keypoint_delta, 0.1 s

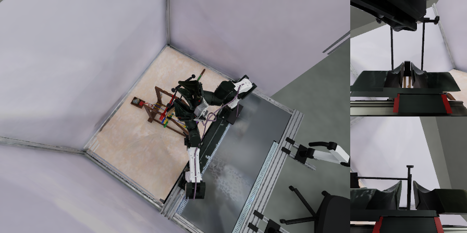R 25 673 332, -96 -26 6, 26 -90 35, 33. L 18 797 307, -34 -61 71, 59 45 67, 18. Camera 1298, 1 96 28, 100 -1 0

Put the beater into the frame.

R501499501498503502502496506 L500500500489492488510508512
